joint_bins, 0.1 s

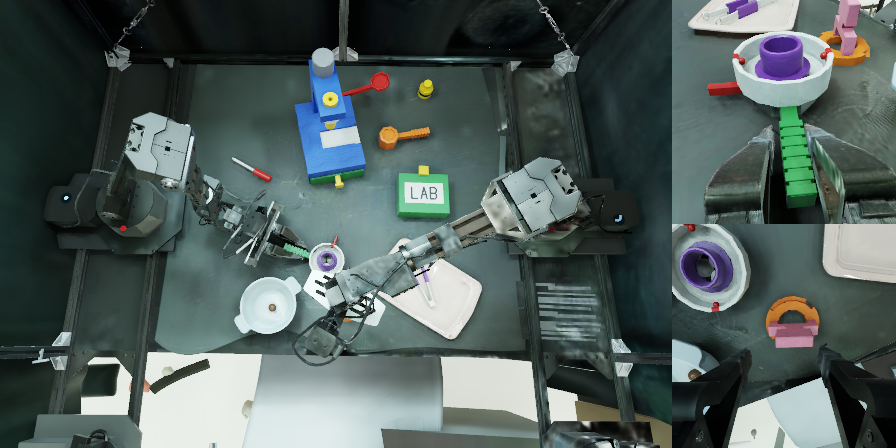R joints 24 33 -22 0 77 -37, -208 -3 89, -1 2 -100, -46 -89 -1, 55. L joints -4 32 63 17 -81 2, -94 93 16, -37 -90 -25, -93 38 0, 16. Camera -300 20 983, 27 -1 -96, 1 -100 1

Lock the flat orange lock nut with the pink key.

128 129 127 128 129 127 221 128 128 128 128 128 128 0
